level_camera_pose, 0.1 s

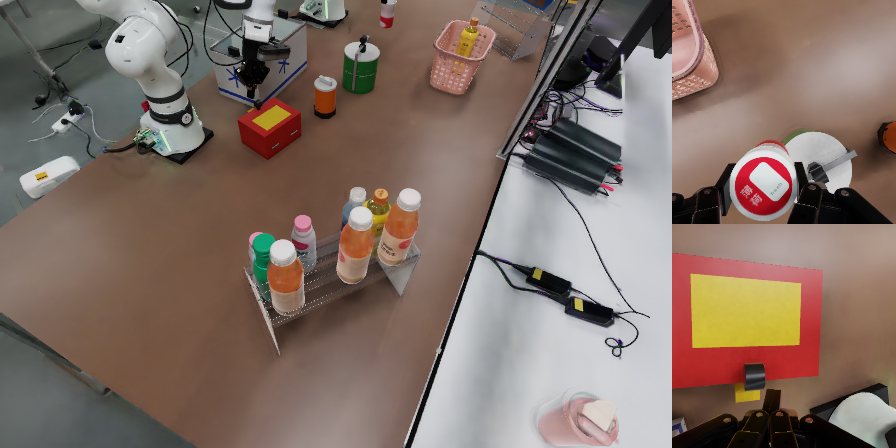R -236 720 1031, -18 95 -25, -58 -31 -75, 0. L 214 553 1371, 18 97 -16, -72 2 -70, 51. Camera 877, 4 81 59, 100 -5 0
R441680508482595475442469425000 L553638593518597484428502430051

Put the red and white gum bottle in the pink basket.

R439686512480595476441469426000 L563639591516597484429501430011
